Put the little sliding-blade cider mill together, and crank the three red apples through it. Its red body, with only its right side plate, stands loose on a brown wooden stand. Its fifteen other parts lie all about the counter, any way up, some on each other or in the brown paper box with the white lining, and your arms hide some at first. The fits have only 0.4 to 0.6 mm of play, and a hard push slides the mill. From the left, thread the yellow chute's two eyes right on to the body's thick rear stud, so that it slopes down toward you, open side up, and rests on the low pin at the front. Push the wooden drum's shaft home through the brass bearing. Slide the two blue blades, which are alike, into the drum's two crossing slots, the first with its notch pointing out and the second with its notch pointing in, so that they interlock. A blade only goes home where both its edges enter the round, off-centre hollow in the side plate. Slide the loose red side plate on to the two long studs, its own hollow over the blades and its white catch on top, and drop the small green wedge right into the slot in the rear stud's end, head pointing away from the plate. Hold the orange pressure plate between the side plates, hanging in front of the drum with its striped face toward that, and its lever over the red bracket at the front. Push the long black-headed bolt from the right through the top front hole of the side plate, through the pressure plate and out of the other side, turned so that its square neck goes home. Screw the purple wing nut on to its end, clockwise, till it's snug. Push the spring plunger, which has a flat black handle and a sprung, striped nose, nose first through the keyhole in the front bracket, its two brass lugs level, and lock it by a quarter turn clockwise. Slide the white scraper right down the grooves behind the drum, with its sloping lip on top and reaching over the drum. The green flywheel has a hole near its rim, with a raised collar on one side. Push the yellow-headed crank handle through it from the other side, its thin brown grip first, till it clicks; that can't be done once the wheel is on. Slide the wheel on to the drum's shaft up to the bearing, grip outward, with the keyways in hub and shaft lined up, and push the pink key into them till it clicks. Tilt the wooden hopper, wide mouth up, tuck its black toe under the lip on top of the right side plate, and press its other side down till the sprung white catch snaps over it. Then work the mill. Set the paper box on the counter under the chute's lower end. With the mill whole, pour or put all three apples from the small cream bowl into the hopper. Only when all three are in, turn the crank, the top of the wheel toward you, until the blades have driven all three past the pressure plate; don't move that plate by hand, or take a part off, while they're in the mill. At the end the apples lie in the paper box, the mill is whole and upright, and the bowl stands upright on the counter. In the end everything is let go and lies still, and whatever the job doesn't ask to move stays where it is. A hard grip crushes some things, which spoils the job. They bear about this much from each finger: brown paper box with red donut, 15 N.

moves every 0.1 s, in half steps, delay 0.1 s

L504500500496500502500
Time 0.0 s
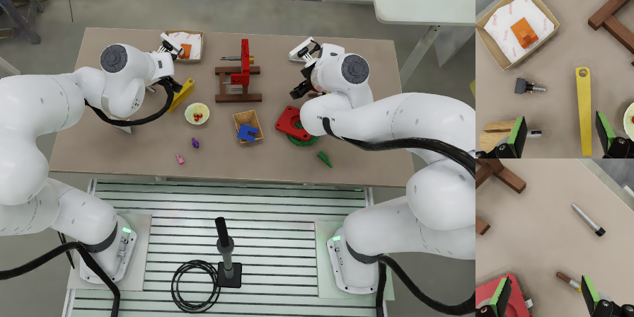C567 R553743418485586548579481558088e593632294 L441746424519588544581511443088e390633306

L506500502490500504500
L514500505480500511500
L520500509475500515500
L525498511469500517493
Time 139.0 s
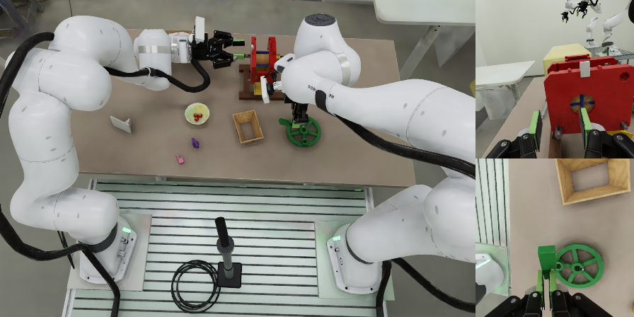C567 R540733375497597475493524597009e597632291 L505732443600501499499503400053e403654359

R459470524497470516492 L468466451521502519500
R473480515496480510492 L474474459517500515500
R477482515496484508492 L476474459513502513494
R475482515496480510492 L474476457517502513494
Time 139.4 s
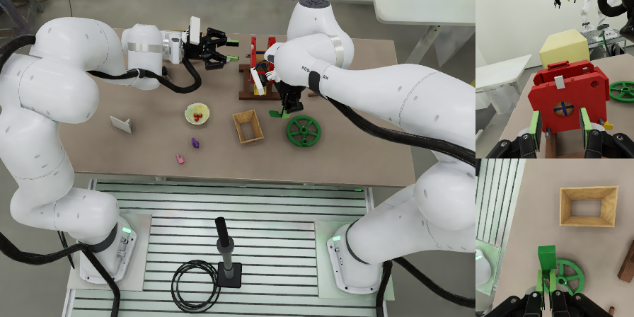C567 R533728380492596473473524593009e594632297 L500726436599512498496515401052e401645347

R467476518497478512492 L464464448519502517495
R471476517497478512492 L465460442519502517490
R471478515496478510492 L471466443517504515490
R471478515496480510492 L471468445517504515492
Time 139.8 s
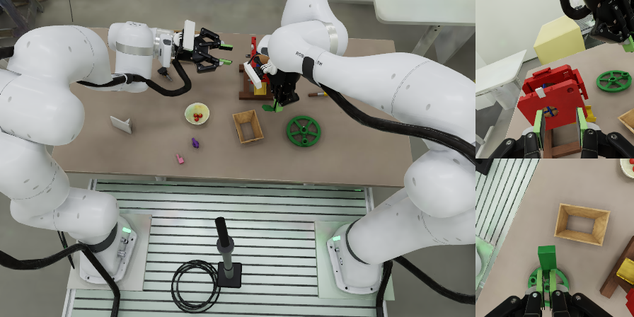C567 R527724383489595470457523587009e592632302 L493718426597523498492527404040e398638332

R480486511498488506492 L480480465510502510500
R482486511498486508492 L482476463510502510491
R476480511498480510492 L482476455515504511491
R469474517497478512492 L475462439519504515493
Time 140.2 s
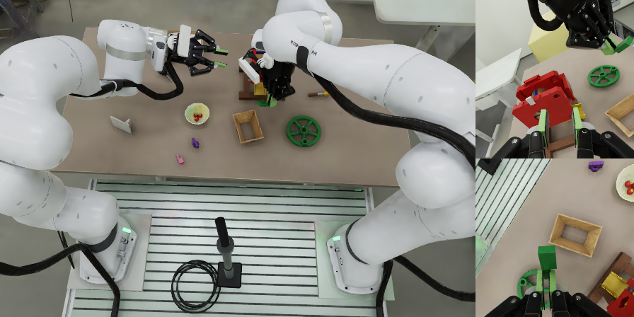C567 R521721386486593467443520580009e588633307 L489712416595532498486537408027e396634317

R483486513496488506492 L482474457513502511500
R482486511496486506492 L488482463513504511500
R475480513498480510492 L492480456517506513500
R467474520497478512492 L489464440521504515500
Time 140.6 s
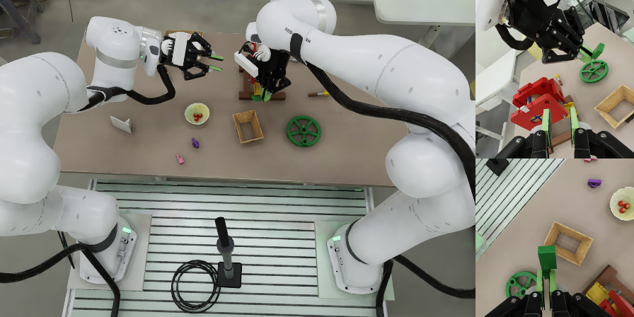C567 R516717389485592464432517571009e585634312 L486706407592540499479546414027e394633302

R467476522497476512492 L497466434521504515500
R469476519497476512492 L503478446521506515500
R471476515496480510492 L508482458519506513500
R486486507498490504492 L503492478510502508500
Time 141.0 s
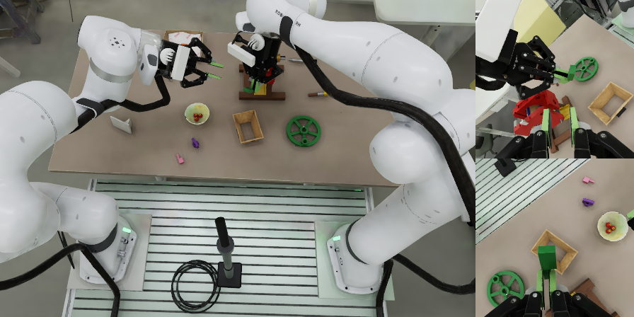C567 R509713393483590459420512559009e581636318 L487698395588548502470557423027e392635287

R492490506498492504492 L509500482506502506500
R492490504498492504492 L515504485508504506500
R488488507498492504492 L521498481510502508500
R490492506498492504492 L513498485508500506500
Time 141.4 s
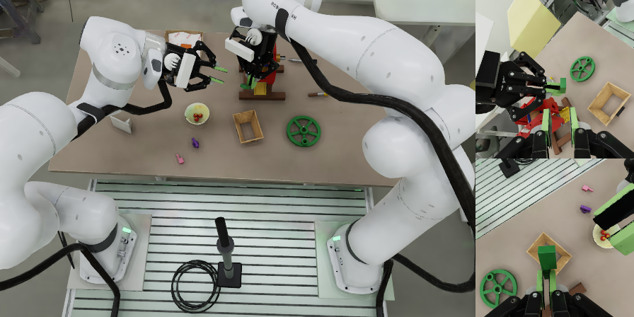C567 R507712395483589458417510555009e578638321 L490698392586551503467560427027e391636282

R494492502498494504492 L507502488506500506500
R498494502 L508506494
R500496500 L512508497
L514510499502500502500
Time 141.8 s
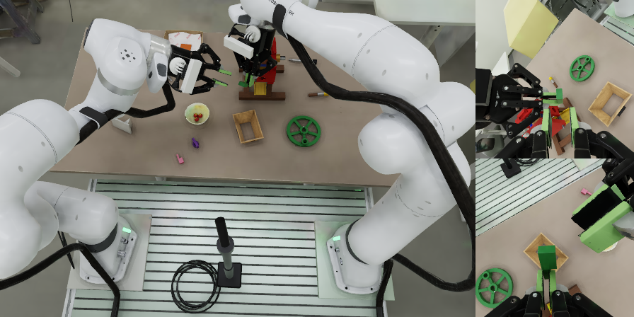C567 R506711396483589457415509553009e577638322 L492698390585553504465561429027e391636281

R502496498 L514508501
R502496498 L510506502e494496510
R502496498 L504502500e492498506
L500502500
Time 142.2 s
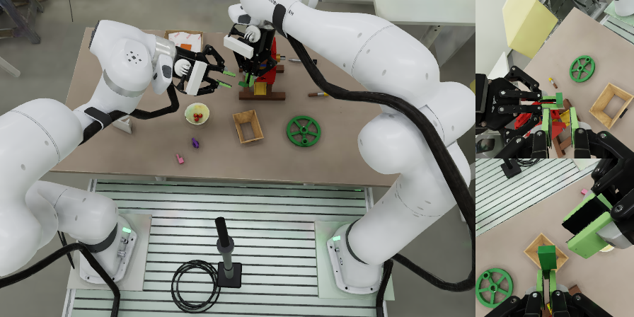C567 R506711395483588457415509552009e577638322 L494699390584553504464561429027e391636282

L496502500
L496504500
L498504500
hold
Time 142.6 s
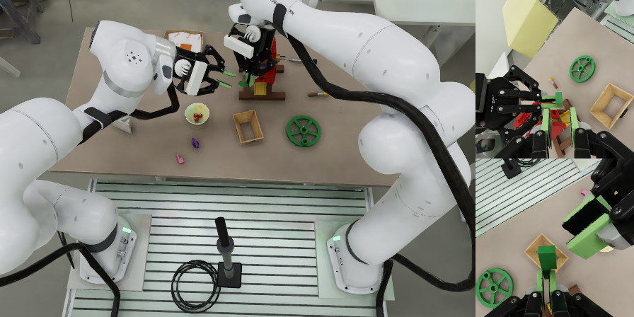C567 R506710395483588457415509552009e578638322 L494699390584553504464561429027e390636282

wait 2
L504504502
L508506502
L518512503
L524512505500502498500
L524510505
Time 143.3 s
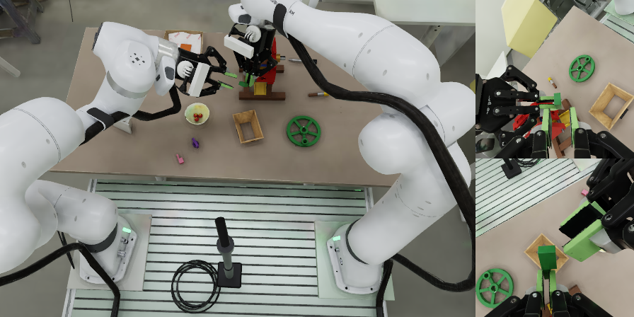C567 R506710395483588456415509552009e578638322 L496701390584554504464561430027e391636283

L516508505
L514506501
L516508499
L516506501
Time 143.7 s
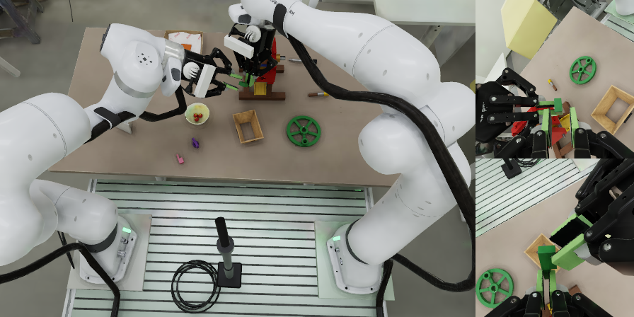C567 R506710395483588456415509552009e578638322 L499703390584554503464561430027e392635286

L512504503
L510504504
L508504502
L506502502
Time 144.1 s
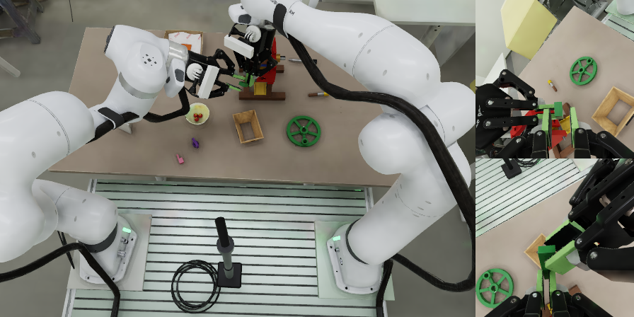C567 R506710395483588456415509552009e578638322 L500704390584554503464561430027e393634288

L504498502500500498473
L502498502500500498473
L502500502500500500475
L502500500500500500486
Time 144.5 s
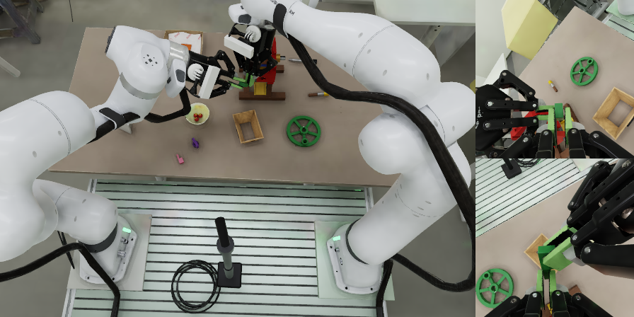C567 R506711395483588456415509552009e578638322 L501704390585553503464562430010e393634288

L500500500500500500491
L500500500500500500491
L500500500500500500491
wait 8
R500500500500500500517
R500500500500500500517
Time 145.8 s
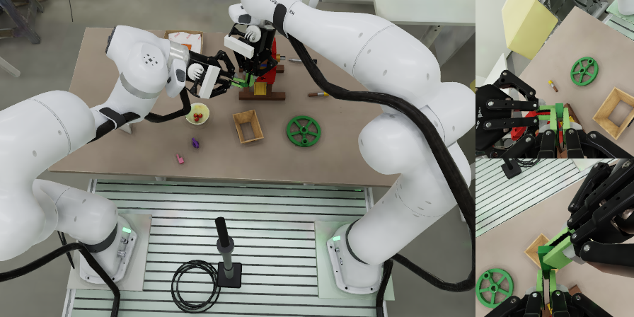C567 R506710395483588457415509552009e578638322 L501704390585553503464562430010e393634288

R500500500500500500517
R500502500500500500507
hold
hold
